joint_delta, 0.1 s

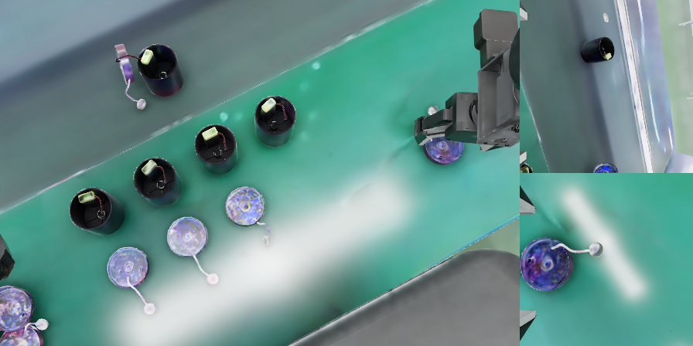R joints 48 -158 12 -139 174 -14 0, 234 -321 47, 1 2 -100, -51 -86 -2, 87. L joints 24 19 31 -151 15 69 -29, 364 344 167, 80 -17 -57, -23 -97 -3, 107. Camera 153 33 786, 21 -9 -97, -42 -91 0

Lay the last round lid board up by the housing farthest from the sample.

R507483502503494501508501
